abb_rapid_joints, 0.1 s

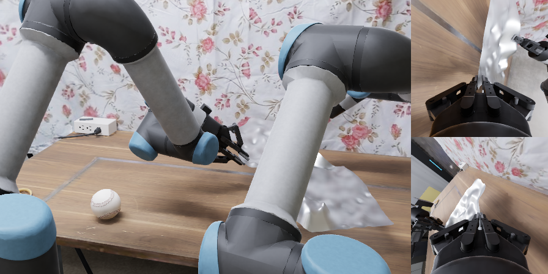R joints -193 -38 57 -99 -40 -60, 831 -112 136, 7 77 -63, 69 -50 -53, 3. L joints -200 -53 108 -184 -124 -55, 644 12 101, 30 -70 -64, 25 -59 77, 11. Camera -584 -211 603, 91 24 -34, 25 -97 0
T_ROB_R: MoveAbsJ [-193.4,-38.0,57.1,-99.4,-39.9,-59.5], vmax, fine, tool0;
T_ROB_R: g_MoveTo 2.8;
T_ROB_L: MoveAbsJ [-199.9,-53.4,108.3,-184.2,-124.1,-55.4], vmax, fine, tool0;
T_ROB_L: g_MoveTo 10.6;

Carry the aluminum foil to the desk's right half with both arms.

T_ROB_R: MoveAbsJ [-197.1,-36.6,55.2,-97.0,-40.2,-61.4], vmax, fine, tool0;
T_ROB_R: g_MoveTo 0.0;
T_ROB_L: MoveAbsJ [-203.2,-50.1,103.0,-182.3,-123.7,-56.4], vmax, fine, tool0;
T_ROB_L: g_MoveTo 0.0;
